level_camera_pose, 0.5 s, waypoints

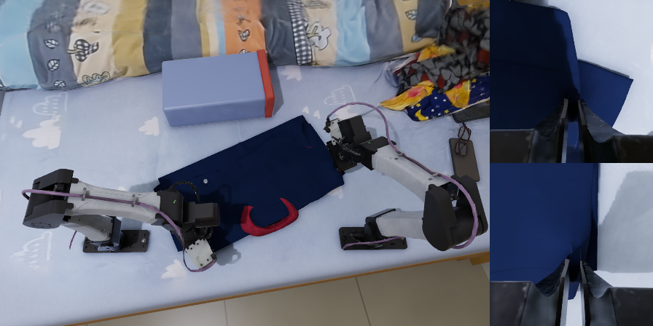R 290 928 451, -15 89 43, 92 -4 40, 10. L -178 940 216, 13 97 -19, -81 -1 -59, 9. Camera 983, -2 90 44, 100 2 0
R573732363485589543592496540010 L456735304513597481419499441009

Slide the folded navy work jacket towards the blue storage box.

R568733354490590543598500521000 L443733318510597477409500458000
